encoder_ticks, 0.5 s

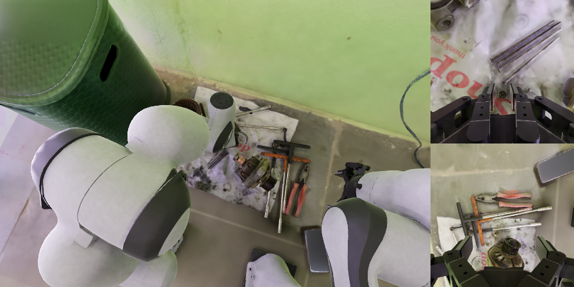R joints -1 -41 1 -153 0 113 45, 335 -228 335, 3 0 -100, -100 0 -3, 85. L joints -1 20 -11 -142 -8 154 101, 424 118 26, -15 -9 -98, -50 87 -1, 22. Camera 231 80 921, 20 7 -98, 34 -94 0
2042,1576,2060,311,2052,3331,2556,85,2031,2274,1927,434,1959,3795,3192,22

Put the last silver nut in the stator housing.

2042,1576,2060,311,2052,3331,2556,85,2022,2274,1934,434,1969,3800,3180,0
